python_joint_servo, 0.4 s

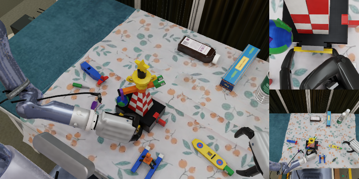R joints -7 -89 87 -79 -37 -46 -82, 373 -316 170, -9 64 -76, 84 46 29, 78, tips -36 47 130, -36 140 138, -33 84 80, -50 84 71, -68 90 65. L joints -59 -102 4 -87 77 50 100, 351 0 33, 46 6 -89, 0 -100 -7, 80, tips 46 43 130, 49 138 139, 39 83 80, 54 84 68, 70 91 59. Camera 9 -247 822, 48 32 -82, 55 -83 0
right.servo_j([-0.121, -1.555, 1.514, -1.371, -0.641, -0.808, -1.439])
right.gripper.move(0.078)
right.move_thumb(-0.036, 0.047, 0.130)
right.move_index(-0.036, 0.140, 0.138)
right.move_middle(-0.033, 0.084, 0.080)
right.move_ring(-0.050, 0.084, 0.071)
right.move_little(-0.068, 0.090, 0.065)
left.servo_j([-1.031, -1.773, 0.075, -1.524, 1.341, 0.880, 1.749])
left.gripper.move(0.080)
left.move_thumb(0.046, 0.043, 0.130)
left.move_index(0.049, 0.138, 0.139)
left.move_middle(0.039, 0.083, 0.080)
left.move_ring(0.054, 0.084, 0.068)
left.move_little(0.070, 0.091, 0.059)

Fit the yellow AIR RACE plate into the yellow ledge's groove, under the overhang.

right.gripper.move(0.083)
right.move_index(-0.036, 0.139, 0.138)
left.servo_j([-1.075, -1.723, 0.063, -1.532, 1.354, 0.825, 1.625])
left.gripper.move(0.035)
